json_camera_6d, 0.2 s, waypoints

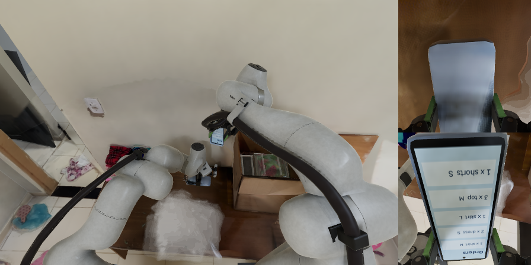R 78 18 909, -33 68 65, 94 22 25, 63. L 0 311 1351, 2 69 72, -9 72 -69, 63. Camera 1273, -3 -68 -73
{"right": {"position": [0.078, 0.018, 0.909], "rotation": [-0.024, -0.699, 0.715, 0.942, 0.224, 0.250], "gripper": 0.063}, "left": {"position": [0.000, 0.311, 1.351], "rotation": [0.996, 0.048, -0.073, -0.085, 0.720, -0.689], "gripper": 0.063}}

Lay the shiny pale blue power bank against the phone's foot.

{"right": {"position": [0.078, 0.018, 0.909], "rotation": [-0.023, -0.699, 0.715, 0.942, 0.224, 0.250], "gripper": 0.024}, "left": {"position": [0.009, 0.324, 1.384], "rotation": [0.997, 0.040, -0.073, -0.079, 0.729, -0.680], "gripper": 0.023}}
